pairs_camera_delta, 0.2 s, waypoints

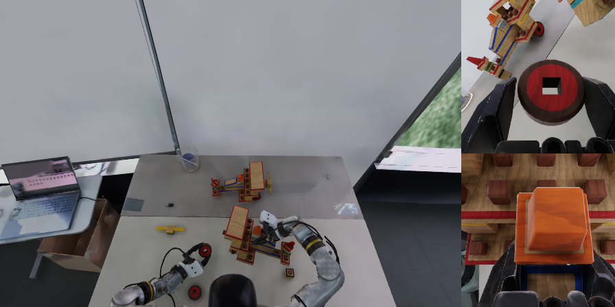R 97 328 918, -78 46 43, 21 -46 86, 31. L -100 385 948, 65 -44 62, 53 85 4, 51. Camera 1086, -2 -65 -76

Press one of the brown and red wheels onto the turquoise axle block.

R: position x=+0 y=-1 z=+0 rotation rx=+0.2 ry=+0.0 rz=+0.2 grip=-31 | L: position x=+13 y=+2 z=-29 rotation rx=+7.0 ry=+4.6 rz=+10.3 grip=-41
